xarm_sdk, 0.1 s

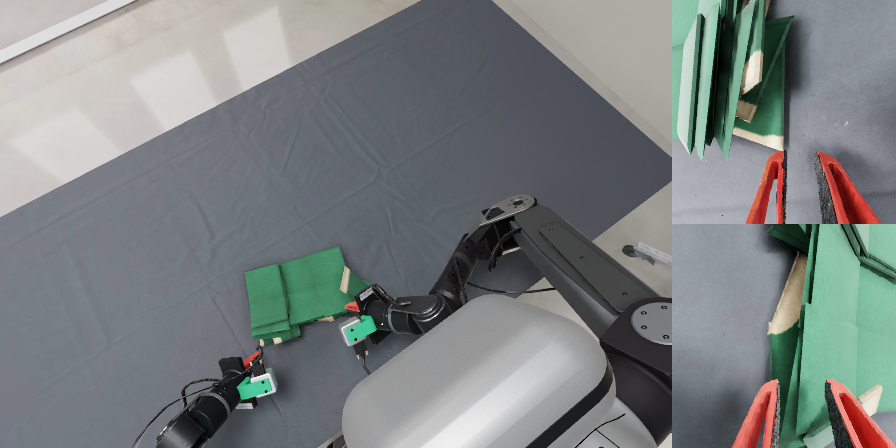R 276 -19 71, 46 42 -78, 89 -18 43, 24. L 314 210 38, 24 -58 -78, -85 26 -46, 16. Camera 218 67 926, 27 -19 -94, -58 -82 0
right.set_servo_cartesian([276.1, -19.1, 71.1, 151.4, -27.0, 92.2])
right.set_gripper_position(210)
left.set_servo_cartesian([314.5, 209.9, 38.4, -149.6, -25.7, -121.3])
left.set_gripper_position(136)

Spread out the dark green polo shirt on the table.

right.set_servo_cartesian([276.3, -19.3, 71.3, 151.4, -27.0, 92.2])
right.set_gripper_position(209)
left.set_servo_cartesian([323.5, 215.0, 41.3, -153.0, -29.8, -120.6])
left.set_gripper_position(146)
